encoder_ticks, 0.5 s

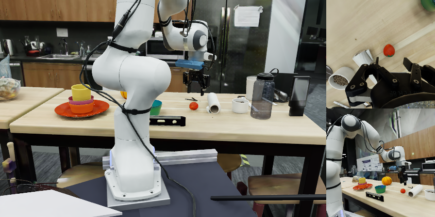R joints -40 11 0 -125 1 137 9, 426 -357 84, 1 0 -100, 77 64 1, 73. Camera -806 75 443, 93 -20 -32, -21 -98 0
1588,2171,2047,629,2054,3607,2155,73

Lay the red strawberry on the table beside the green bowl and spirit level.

1584,2188,2053,606,2051,3646,2049,73
